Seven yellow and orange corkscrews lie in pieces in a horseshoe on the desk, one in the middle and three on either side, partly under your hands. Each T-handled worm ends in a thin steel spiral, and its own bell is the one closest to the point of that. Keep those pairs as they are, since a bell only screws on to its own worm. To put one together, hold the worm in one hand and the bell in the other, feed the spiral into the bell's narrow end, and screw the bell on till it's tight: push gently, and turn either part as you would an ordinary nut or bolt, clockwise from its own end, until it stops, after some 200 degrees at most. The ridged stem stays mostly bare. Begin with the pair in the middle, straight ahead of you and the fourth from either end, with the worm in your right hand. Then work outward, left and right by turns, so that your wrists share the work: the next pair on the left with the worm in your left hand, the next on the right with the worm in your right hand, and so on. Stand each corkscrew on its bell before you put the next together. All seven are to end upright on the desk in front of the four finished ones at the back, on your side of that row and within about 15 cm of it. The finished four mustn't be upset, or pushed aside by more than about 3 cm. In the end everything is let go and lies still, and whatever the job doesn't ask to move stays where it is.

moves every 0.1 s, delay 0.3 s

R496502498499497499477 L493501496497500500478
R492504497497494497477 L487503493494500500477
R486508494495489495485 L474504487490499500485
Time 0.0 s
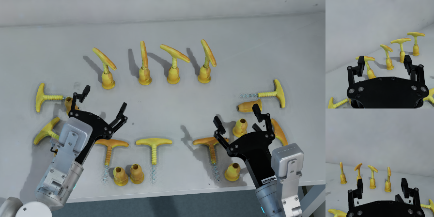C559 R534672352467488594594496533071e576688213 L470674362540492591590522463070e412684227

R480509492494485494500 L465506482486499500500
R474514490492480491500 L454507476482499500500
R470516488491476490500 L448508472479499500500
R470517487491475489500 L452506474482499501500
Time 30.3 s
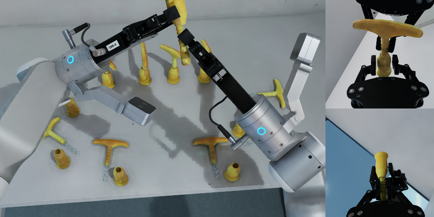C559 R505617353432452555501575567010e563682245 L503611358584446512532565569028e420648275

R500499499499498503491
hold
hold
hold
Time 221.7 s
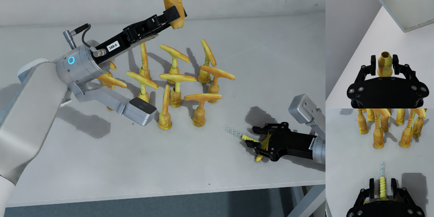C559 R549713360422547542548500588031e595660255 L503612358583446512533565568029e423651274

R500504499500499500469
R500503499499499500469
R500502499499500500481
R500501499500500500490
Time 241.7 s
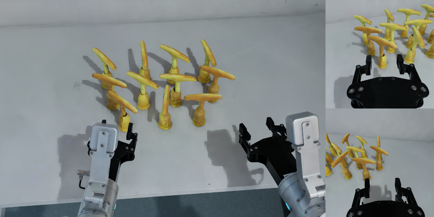C559 R544677348474531592596500527047e601673221 L475686352510525596599503488045e425689224

hold
hold
hold
hold
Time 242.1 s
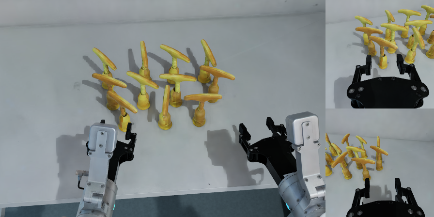C559 R544677348474531592596500527047e601673221 L475685352510525596599503489045e425689224

hold
hold
hold
hold
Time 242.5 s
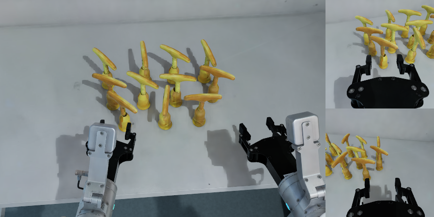C559 R544677348474531592596500527047e601673221 L475685352510525596599503489045e425689224

hold
hold
hold
hold
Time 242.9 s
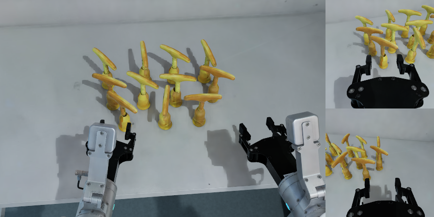C559 R544677348474531592596500527047e601673221 L475685352510525596599503489045e425689224

hold
hold
hold
hold
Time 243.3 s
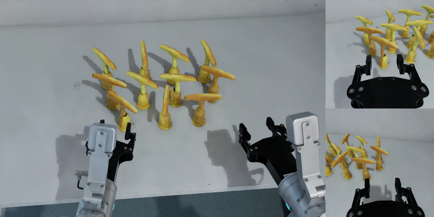C559 R544677348474531592596500527047e601673221 L475685352510525596599503489045e425689224

done
